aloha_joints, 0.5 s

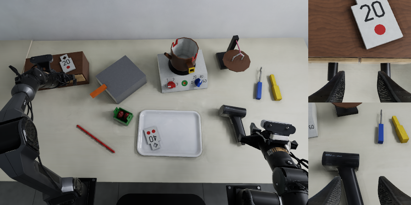R joints 3 39 -18 -1 23 2, 225 -325 176, 78 -7 -62, -10 -100 0, 45. L joints 17 105 -68 -13 28 19, 426 433 116, 51 9 -85, 18 -98 1, 40. Camera 0 -1 855, 41 5 -91, 5 -100 -3
[0.295, 1.839, -1.182, -0.231, 0.491, 0.339, 0.41, 0.057, 0.685, -0.316, -0.023, 0.393, 0.034, 0.46]

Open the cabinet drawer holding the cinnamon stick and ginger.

[0.435, 1.805, -1.096, -0.433, 0.437, 0.665, 0.40, 0.057, 0.685, -0.316, -0.023, 0.393, 0.034, 0.47]
